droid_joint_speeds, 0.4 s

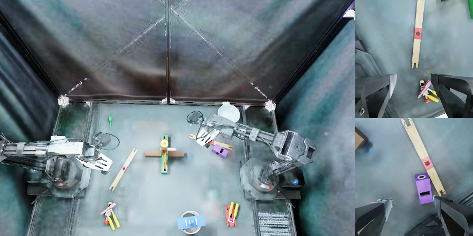R joints -28 -4 21 -4 78 18, 154 -211 149, -1 -12 -99, 72 -69 8, 54. L joints 3 -35 40 0 76 -68, -2 272 192, -1 -14 -99, -36 -92 13, 50. Camera -253 -18 1228, 43 -3 -90, 1 -100 3

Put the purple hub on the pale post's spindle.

[-0.17, 0.14, 0.22, 0.04, -0.17, -0.47, 0.11, 0.00, 0.00, 0.00, 0.00, 0.00, 0.00, 0.18]
